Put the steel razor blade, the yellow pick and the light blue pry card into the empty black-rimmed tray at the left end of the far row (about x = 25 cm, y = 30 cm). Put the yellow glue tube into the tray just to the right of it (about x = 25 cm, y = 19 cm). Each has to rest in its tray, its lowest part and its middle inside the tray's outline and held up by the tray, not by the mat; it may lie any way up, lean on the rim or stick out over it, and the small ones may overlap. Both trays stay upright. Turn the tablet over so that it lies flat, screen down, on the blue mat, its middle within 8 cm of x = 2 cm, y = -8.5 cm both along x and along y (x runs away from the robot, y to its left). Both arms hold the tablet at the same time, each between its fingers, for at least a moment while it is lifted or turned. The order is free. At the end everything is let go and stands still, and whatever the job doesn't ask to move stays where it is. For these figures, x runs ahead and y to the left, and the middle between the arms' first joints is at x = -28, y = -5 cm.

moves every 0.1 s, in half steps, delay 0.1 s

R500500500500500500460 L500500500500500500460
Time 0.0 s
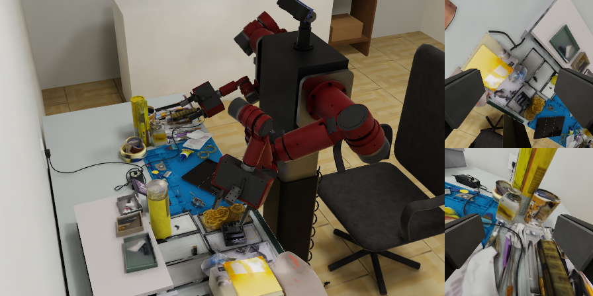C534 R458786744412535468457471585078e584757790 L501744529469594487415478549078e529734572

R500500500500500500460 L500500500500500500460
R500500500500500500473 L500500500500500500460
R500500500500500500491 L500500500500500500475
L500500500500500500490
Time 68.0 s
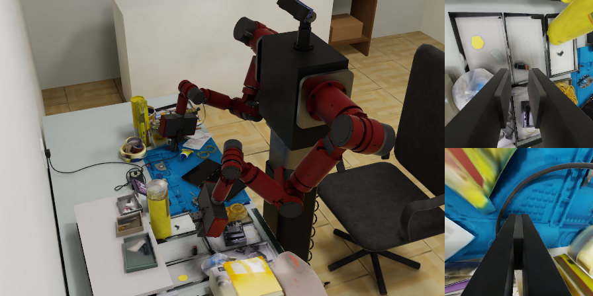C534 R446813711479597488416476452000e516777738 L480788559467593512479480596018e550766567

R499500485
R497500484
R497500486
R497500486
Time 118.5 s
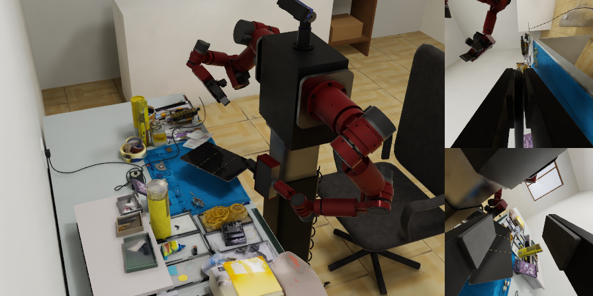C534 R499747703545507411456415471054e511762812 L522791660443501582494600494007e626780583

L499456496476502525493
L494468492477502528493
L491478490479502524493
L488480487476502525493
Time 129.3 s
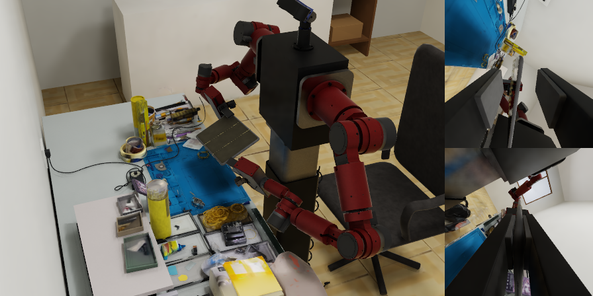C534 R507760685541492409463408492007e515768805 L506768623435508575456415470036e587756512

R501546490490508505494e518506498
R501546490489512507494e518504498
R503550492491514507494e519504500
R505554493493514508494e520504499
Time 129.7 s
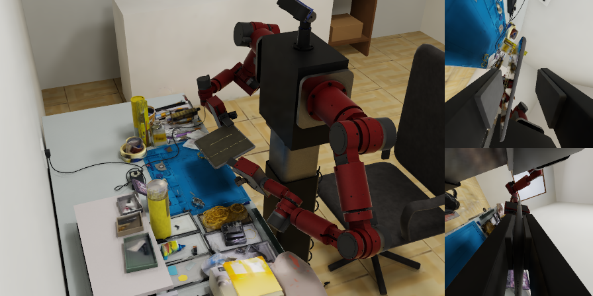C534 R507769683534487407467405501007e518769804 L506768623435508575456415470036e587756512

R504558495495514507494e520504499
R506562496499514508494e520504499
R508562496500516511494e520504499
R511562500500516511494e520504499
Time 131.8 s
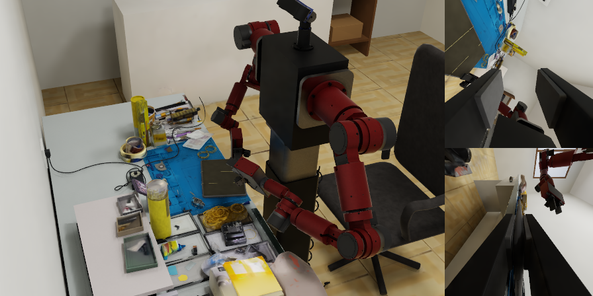C534 R515813685505500400500400500007e531771803 L506768623435508575456415470036e587756512

R500498500500502500528
R500500500500500500515
hold
hold
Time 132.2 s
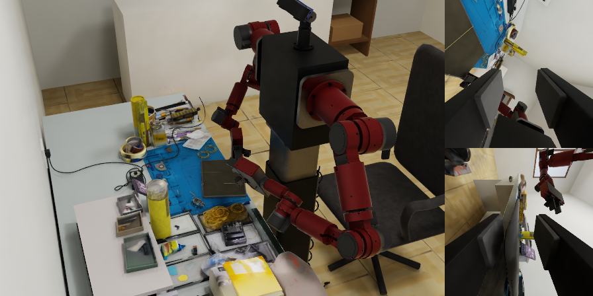C534 R515813685505500400500400500034e532769805 L506768623435508575456415470036e587756512

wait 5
R506502532e508488518
R519502590e524466551
R519502600e525458556
R509506552e511478527
R502504511
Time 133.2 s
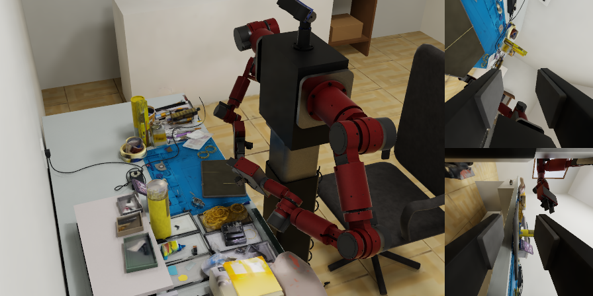C534 R518813699505500400500400500034e535765811 L506768623435508575456415470036e587756512

hold
hold
hold
hold
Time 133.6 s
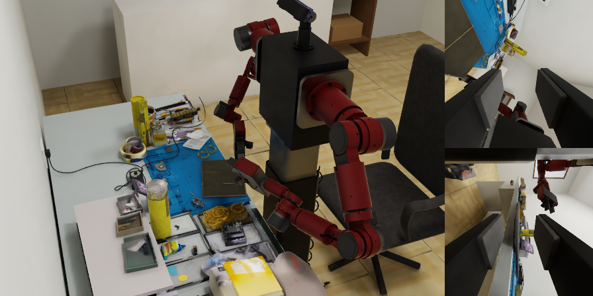C534 R518813700505500400500400500034e535764812 L506768623435508575456415470036e587756512

hold
hold
hold
hold
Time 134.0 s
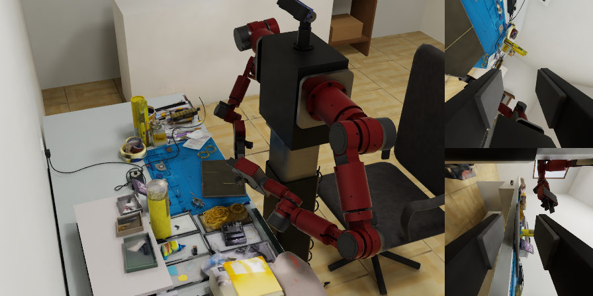C534 R518813700505500400500400500034e535764812 L506768623435508575456415470036e587756512

hold
hold
hold
hold
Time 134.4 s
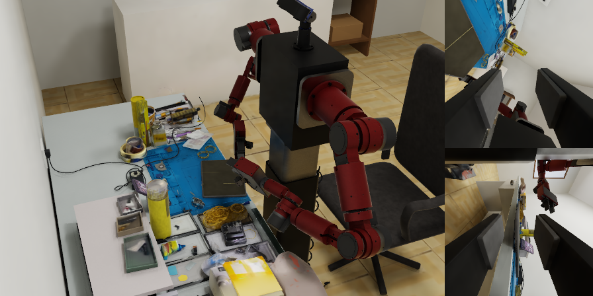C534 R518813700505500400500400500034e535764812 L506768623435508575456415470036e587756512

done
